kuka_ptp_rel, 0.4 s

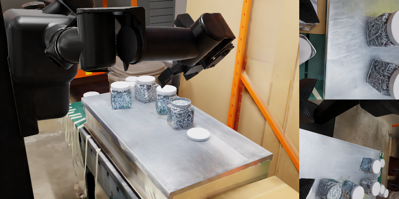R joints -46 -107 45 -112 -56 -6 85, 293 -323 446, -11 68 -72, 99 17 0, 103. L joints -102 82 -112 -96 27 6 -70, 403 378 247, -1 -42 -91, -100 -1 2, 103. Camera -245 -1157 813, 44 81 -39, 88 -48 0

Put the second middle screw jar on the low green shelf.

L: PTP_REL {A1 -2.30, A2 -3.09, A3 1.84, A4 -7.26, A5 2.57, A6 10.58, A7 1.62}
